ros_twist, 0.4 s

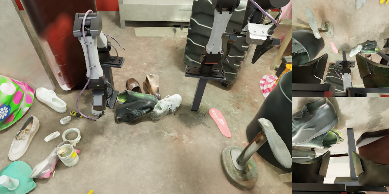R 162 -218 200, -36 -3 -93, -5 -100 5, 67. L 278 327 619, 48 -1 -88, 0 -100 0, 87. Camera 866 121 1019, -66 -12 -74, -19 98 0

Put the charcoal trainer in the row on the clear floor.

right_twist: {linear: {x: -0.025, y: 0.011, z: -0.056}, angular: {x: 0.02, y: -0.04, z: 0.01}}
right_gripper: {position: 0.066}
left_twist: {linear: {x: 0.000, y: 0.000, z: 0.000}, angular: {x: 0.00, y: 0.00, z: 0.00}}
left_gripper: {position: 0.087}
